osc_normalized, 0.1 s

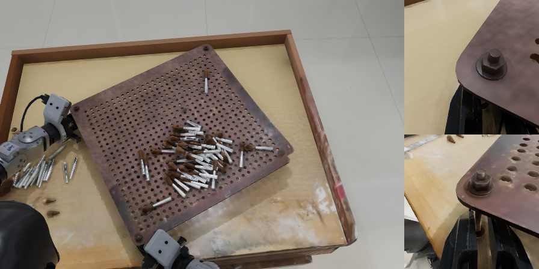R 147 -95 22, 49 80 -35, 85 -53 0, 12. L 472 85 20, 77 -48 -42, -52 -85 2, 11. Camera -49 -223 788, 52 1 -86, 1 -100 0

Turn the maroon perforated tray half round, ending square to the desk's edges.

[-0.007, 0.012, 0.004, -0.003, -0.003, 0.011, 0.71, 0.000, 0.000, 0.000, 0.000, 0.000, 0.000, 1.00]
